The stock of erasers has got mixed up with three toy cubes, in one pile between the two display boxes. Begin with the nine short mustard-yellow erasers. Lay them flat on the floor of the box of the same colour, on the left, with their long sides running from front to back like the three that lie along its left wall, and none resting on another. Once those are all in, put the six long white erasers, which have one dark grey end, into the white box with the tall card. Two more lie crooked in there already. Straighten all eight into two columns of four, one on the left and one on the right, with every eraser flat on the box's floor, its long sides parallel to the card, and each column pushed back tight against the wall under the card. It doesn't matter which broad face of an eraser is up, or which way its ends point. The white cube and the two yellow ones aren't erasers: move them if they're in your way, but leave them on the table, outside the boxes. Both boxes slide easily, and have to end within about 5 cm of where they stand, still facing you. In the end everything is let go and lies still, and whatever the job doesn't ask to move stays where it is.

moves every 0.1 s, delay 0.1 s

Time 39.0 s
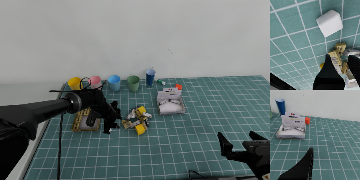C549 R586613293507534594599485498100 L481641315534593513510483598038

L514497500501477493500
L510497500501485495500
L509496500501486495500
L510496499500486495500
L509496498500486496500
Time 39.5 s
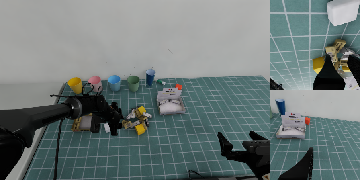C549 R586613293507534594599485498100 L484641316536591521487483598038

L510497498500485495500
L510497498500484495500
L509497499501486496500
L506496499501491497500
L503497499501496498500
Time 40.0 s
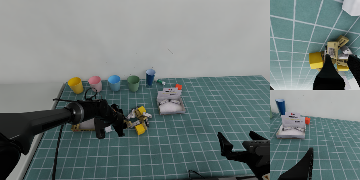C549 R586613293507534594599485498100 L487641316536589528466485593038

L501497499
L501497498
L501497499
L502497498
L502498499
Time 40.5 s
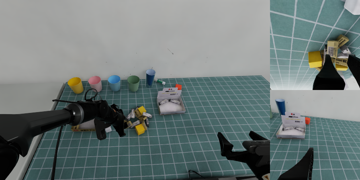C549 R586613293507534594599485498100 L487641316536589529464485592038

L501499499
hold
hold
L503508501502499500500
L504514502504499499500
L505517503504498499500
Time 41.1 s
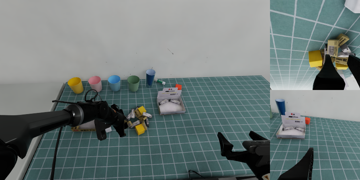C549 R586613293507534594599485498100 L488641316536588531464483591038

L504518503503498499500
L503516503503499499500
L502514503
L502513502502499500500
L502511501
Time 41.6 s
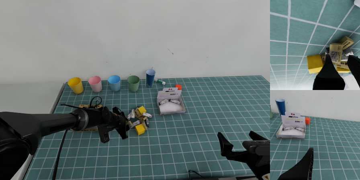C549 R586613293507534594599485498100 L490646317537585536461479590038

L502511501
L502511502
L501509501
L501506501
L501504501
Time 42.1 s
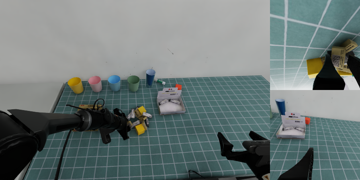C549 R586613293507534594599485498100 L490649318537585538460478589038

L501504501
L500503501
L500503501
L501502501
hold
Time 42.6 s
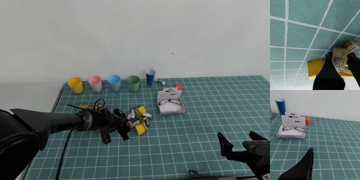C549 R586613293507534594599485498100 L490650318536586537461478589038

hold
L501499501
hold
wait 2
L500499500500500499478
L500499500500500499478
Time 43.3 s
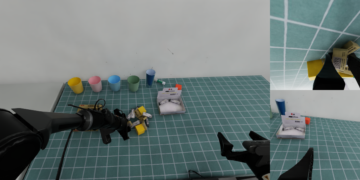C549 R586613293507534594599485498100 L491650318537585537461478589033

L500500500500500500488
L499500500500500500493
L499500500500500500494
L499500500500500500494
L494492500501504502504
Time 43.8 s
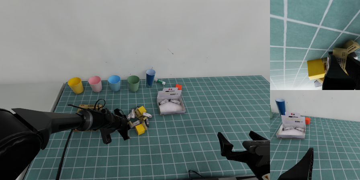C549 R586613293507534594599485498100 L491650318537585537461478589022

L490484500501507504500
L488484501501513507500
L488487502501517509500
L487492503501520510500
L486493504502520510500
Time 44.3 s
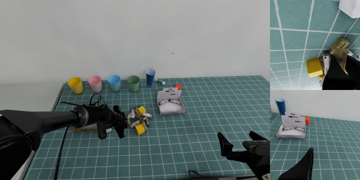C549 R586613293507534594599485498100 L488646319536587533476474594022

L486493504502521511500
L486494504502522511500
L485495505502522511500
L484497505502522512500
L484498504501522512500
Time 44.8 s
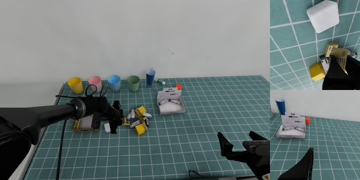C549 R586613293507534594599485498100 L483644320532591527506470595022

L484499504501522512500
L484500504501522512500
L484500504501521512500
L484501504501521512500
L483501505501521512500
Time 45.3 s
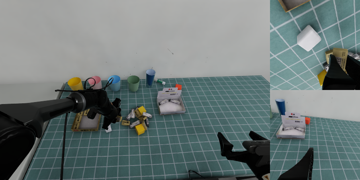C549 R586613293507534594599485498100 L477643322525595521537471588022

L483501505501522512500
L483501505501522512500
L483501505501522512500
L483500505502521512500
L482500506502521512500
